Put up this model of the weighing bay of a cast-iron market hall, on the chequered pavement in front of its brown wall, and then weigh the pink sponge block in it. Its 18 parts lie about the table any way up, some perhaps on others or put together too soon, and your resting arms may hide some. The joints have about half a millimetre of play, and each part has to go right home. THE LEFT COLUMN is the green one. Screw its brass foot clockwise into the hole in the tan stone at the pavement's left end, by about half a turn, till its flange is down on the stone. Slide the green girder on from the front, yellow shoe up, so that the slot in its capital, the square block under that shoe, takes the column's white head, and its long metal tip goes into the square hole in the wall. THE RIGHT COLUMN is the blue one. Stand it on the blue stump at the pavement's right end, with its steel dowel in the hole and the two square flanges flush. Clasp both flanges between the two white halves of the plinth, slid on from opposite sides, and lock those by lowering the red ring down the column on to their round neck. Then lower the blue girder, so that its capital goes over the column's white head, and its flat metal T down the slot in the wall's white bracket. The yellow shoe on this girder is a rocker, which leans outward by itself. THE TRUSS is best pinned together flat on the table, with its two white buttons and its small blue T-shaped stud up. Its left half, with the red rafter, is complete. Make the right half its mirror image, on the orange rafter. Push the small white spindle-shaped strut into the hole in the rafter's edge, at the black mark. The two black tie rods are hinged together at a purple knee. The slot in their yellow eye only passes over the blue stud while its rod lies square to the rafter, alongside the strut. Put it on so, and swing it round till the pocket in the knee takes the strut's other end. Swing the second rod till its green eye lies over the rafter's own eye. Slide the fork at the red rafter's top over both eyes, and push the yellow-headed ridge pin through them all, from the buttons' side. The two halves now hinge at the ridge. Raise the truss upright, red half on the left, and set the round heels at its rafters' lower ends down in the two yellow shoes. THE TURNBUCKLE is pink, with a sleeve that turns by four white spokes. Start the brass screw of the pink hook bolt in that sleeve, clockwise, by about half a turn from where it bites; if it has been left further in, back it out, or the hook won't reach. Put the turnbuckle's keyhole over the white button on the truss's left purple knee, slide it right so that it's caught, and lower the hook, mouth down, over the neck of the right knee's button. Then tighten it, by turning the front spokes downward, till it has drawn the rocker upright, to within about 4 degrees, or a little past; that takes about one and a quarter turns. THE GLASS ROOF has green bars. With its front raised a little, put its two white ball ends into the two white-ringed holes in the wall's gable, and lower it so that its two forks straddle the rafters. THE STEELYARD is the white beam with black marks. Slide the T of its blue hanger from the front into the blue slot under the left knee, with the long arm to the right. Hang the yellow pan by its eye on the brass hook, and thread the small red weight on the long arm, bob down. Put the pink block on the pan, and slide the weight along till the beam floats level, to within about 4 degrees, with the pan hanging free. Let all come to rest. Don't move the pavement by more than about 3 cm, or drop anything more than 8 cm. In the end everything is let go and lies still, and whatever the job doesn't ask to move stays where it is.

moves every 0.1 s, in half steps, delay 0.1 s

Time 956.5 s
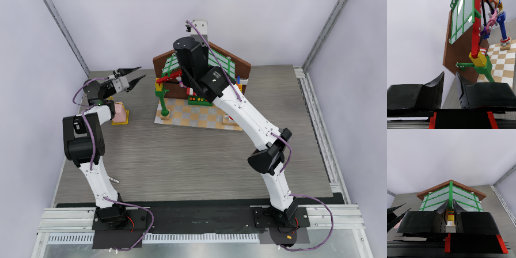C560 R501642410512517598599500488009 L447674420589483543543563435029

hold
hold
hold
R501500502
R501500504
R501500504
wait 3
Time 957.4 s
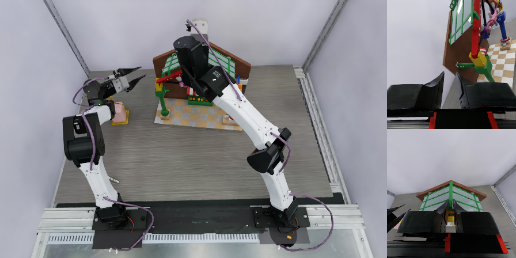C560 R501642411512517598599501488009 L447674420589483543543563435029

R501500502
R501500504
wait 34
R499502498503500501491
R499504496504500501491
R499506496506500500491
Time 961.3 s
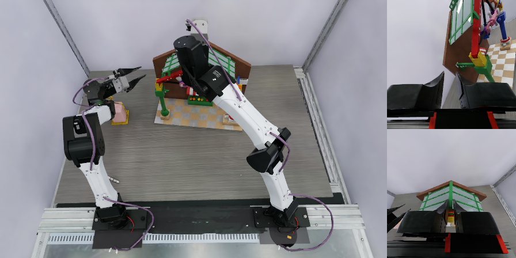C560 R501642411512517598599500488009 L447674420589483543543563435029

R498506494508500499491
R498504494
R499502496
R499502496
R499500496
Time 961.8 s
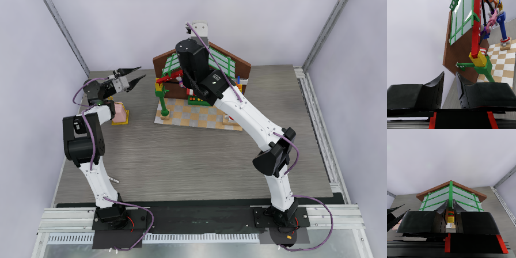C560 R501642411511514598599500489009 L447674420589483543543563435029

R499500496
R499502496
R499500496
R499502496
R499502496
R499500496
R499500496
R499500496
R499500496
R498502494
R498504492504500501491
R499504492506500500491
R499506490508500499491
R497504490
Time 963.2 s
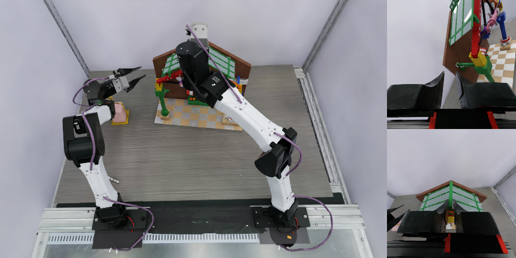C560 R501643410511512599599501488009 L447674420589483543543563435029

R498502492
R498500494
R498500494
R498500494
R500500494
R500500494
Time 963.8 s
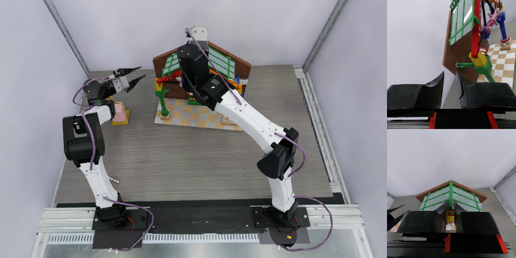C560 R501643410512510599599500488009 L447674420589483543543563435029

R498500494
R498500494
R500500494
R498500494
R498500494
R500500494
R498500494
R498500494
R498500494
R498500494
R498500494
R498500494
R498500494
R501500496
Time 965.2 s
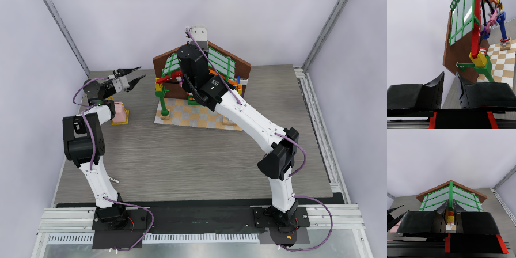C560 R501643410512510599599500488009 L447674420589483543543563435029

R499500496
R499500496
R501500496
R501500496
R501500496
R501500496
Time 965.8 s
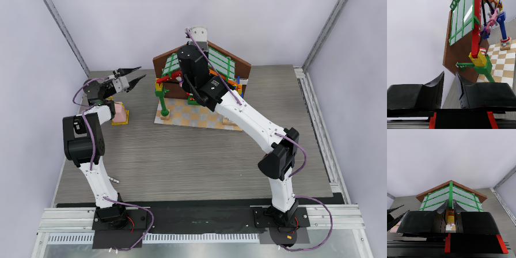C560 R501643410512509599599500488009 L447674420589483543543563435029

R501500496
R500502494
R499502492502500499491
R499504492504500499491
R499504490506500498491
R499502492
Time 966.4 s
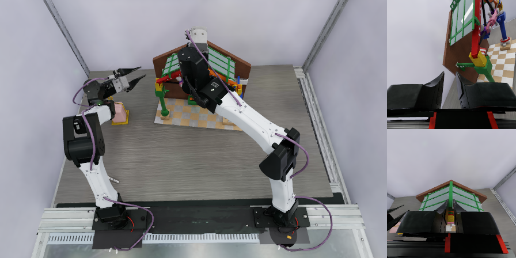C560 R501644410512508599599501488009 L447674420589483543543563435029

R500502494
R501500496
R499500496
R499500496
R499500496
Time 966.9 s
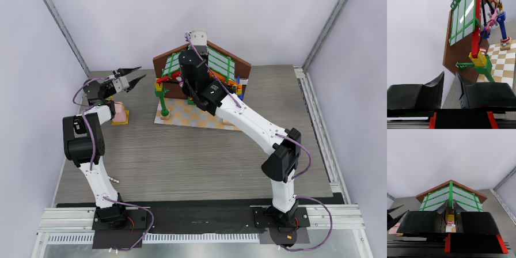C560 R501644409512506599599501488009 L447674420589483543543563435029

R499500496
R499500496
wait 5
R503502497
R503502495502500499491
R502504493504500499491
R502506493506500500491
R503504495
R503502497
hold
hold
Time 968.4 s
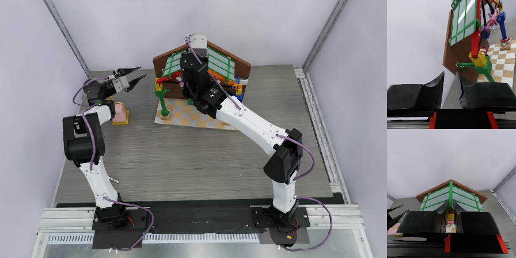C560 R501645409511503599599501488009 L447674420589483543543563435029

hold
hold
hold
R501502496502500499491
R501504496
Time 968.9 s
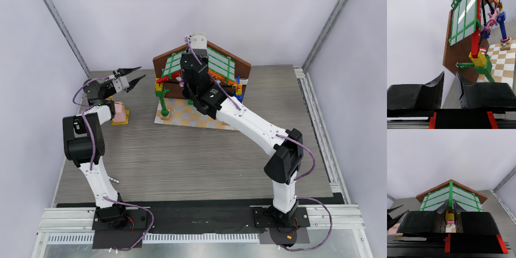C560 R501645408511503599599501488009 L447674420589483543543563435029

R501504496504500499491
R501504496506502498491
R501504497
hold
hold
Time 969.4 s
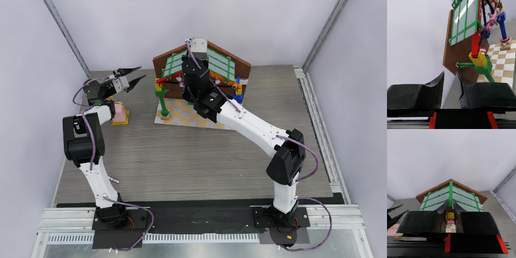C560 R501645408511500599599501489009 L447674420589483543543563435029

hold
hold
R502500499500500500520
R502500499500500500520
R502500499500500500518
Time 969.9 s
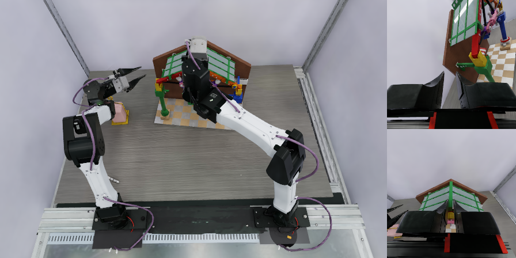C560 R501646408512500599599501488018 L447674420589483543543563435029

hold
hold
R496498499
R496498499
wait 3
R496494489
R494490475
R494486462
R492488456
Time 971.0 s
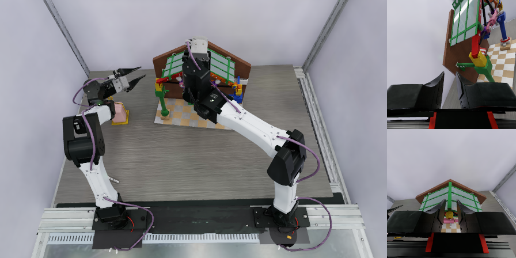C560 R501644406512499599599501488028 L447674420589483543543563435029

R496496468
R500502473
R501508479496504495500
R499510477496502495500
R498508482496502495500
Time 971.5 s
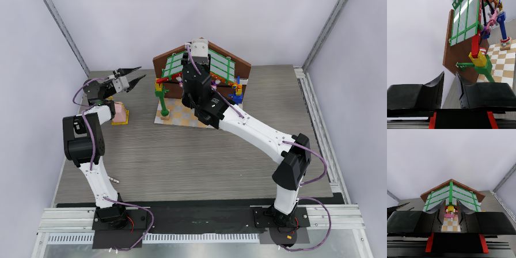C560 R500641400511498599599503489028 L447674420589483543543563435029

R498506482496502495500
R501506483496502495500
R498506482496502495500
R500506479496502493500
R500508481496502493500
